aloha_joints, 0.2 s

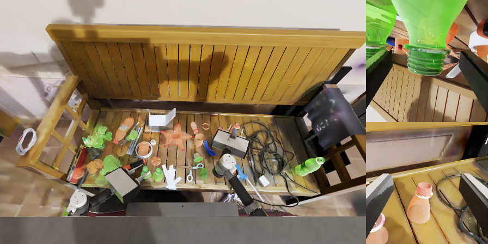R joints 98 -95 -117 -78 -69 57 76, 587 -270 154, 83 -45 -33, -45 -89 8, 50. L joints -58 -95 96 -100 -73 37 -97, 411 189 54, 64 -67 -38, 64 74 -22, 50. Torso joints 319. Base. Head 0 57. Camera 145 -1 905, 54 0 -84, 0 -100 0
[-1.010, -1.652, 1.682, -1.742, -1.280, 0.652, -1.685, 0.61, 1.714, -1.651, -2.040, -1.357, -1.202, 0.990, 1.319, 0.61, 0.319, 0.000, 0.000, 0.000, 0.000, 0.998]

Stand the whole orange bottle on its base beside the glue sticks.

[-1.010, -1.650, 1.682, -1.743, -1.279, 0.647, -1.685, 0.61, 1.714, -1.651, -2.040, -1.357, -1.202, 0.990, 1.319, 0.61, 0.319, 0.000, 0.000, 0.000, 0.000, 0.997]
